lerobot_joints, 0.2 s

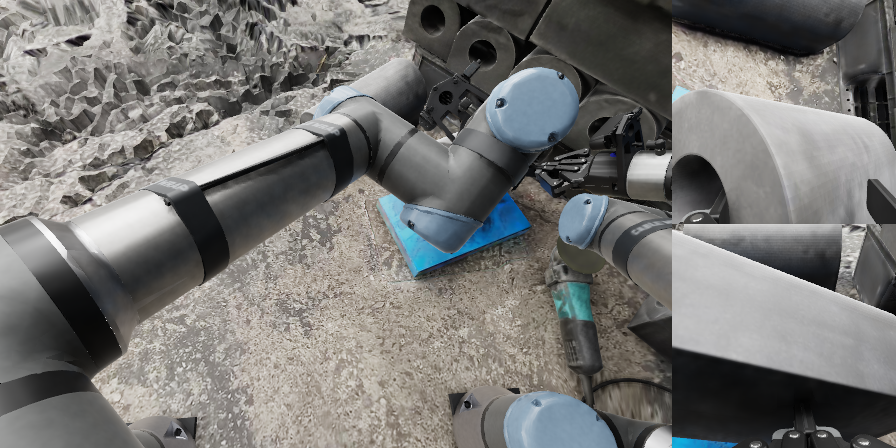R joints -109 -88 -135 -19 127 -48, 446 -430 192, 56 45 -69, 62 -78 0, 1. L joints -136 -109 -92 -38 101 -85, 445 -271 258, 49 -23 -84, 53 -68 50, 87. Camera 67 11 755, 45 -7 -89, -8 -100 4
{"right_j1.pos": -109.2, "right_j2.pos": -87.6, "right_j3.pos": -134.8, "right_j4.pos": -19.1, "right_j5.pos": 127.4, "right_j6.pos": -48.0, "right_grip.pos": 1, "left_j1.pos": -135.6, "left_j2.pos": -108.6, "left_j3.pos": -92.4, "left_j4.pos": -38.0, "left_j5.pos": 100.6, "left_j6.pos": -84.7, "left_grip.pos": 100}

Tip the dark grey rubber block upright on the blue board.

{"right_j1.pos": -109.9, "right_j2.pos": -88.2, "right_j3.pos": -133.1, "right_j4.pos": -20.2, "right_j5.pos": 127.5, "right_j6.pos": -48.3, "right_grip.pos": 2, "left_j1.pos": -136.2, "left_j2.pos": -110.9, "left_j3.pos": -85.8, "left_j4.pos": -44.7, "left_j5.pos": 102.3, "left_j6.pos": -85.0, "left_grip.pos": 100}
